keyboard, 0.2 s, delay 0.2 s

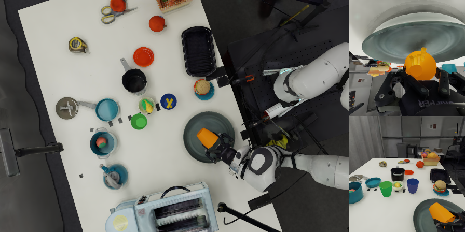R 164 1304 -5, -63 54 56, -66 2 -75, 75. Camera 1369, 0 100 8, 100 0 0

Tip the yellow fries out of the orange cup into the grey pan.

> x40
